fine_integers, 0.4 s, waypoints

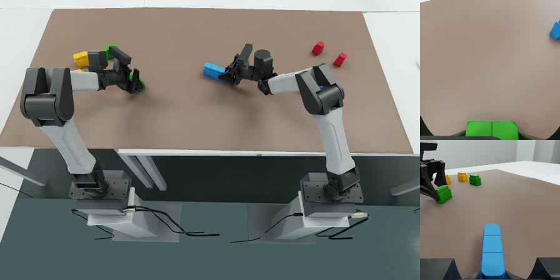R 492 -26 25, 38 90 -19, 92 -40 -4, 28. L 444 339 23, 63 -52 -58, -62 -78 1, 60. Camera -222 18 860, 44 1 -90, 1 -100 0
49246,-2565,2454,-16776,-10638,-13497,2843,44448,33872,2330,23997,-8278,12373,5995

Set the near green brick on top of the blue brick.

49940,-2321,2240,-16958,-10689,-13836,0,44433,33824,2331,23964,-8310,12370,1922
